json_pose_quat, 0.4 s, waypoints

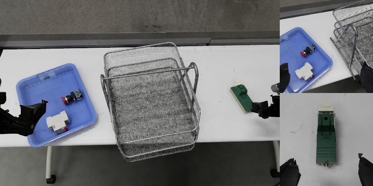R 368 -492 100, 62 21 -76, 31 -95 -1, 74. L 226 190 368, 72 -24 -65, -30 -95 2, 87. Camera 10 -53 751, 53 0 -85, -1 -100 0
{"right": {"position": [0.368, -0.492, 0.100], "rotation": [0.060, -0.926, -0.143, -0.343], "gripper": 0.074}, "left": {"position": [0.226, 0.190, 0.368], "rotation": [0.074, 0.899, -0.133, 0.411], "gripper": 0.087}}

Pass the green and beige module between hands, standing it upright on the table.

{"done": true}
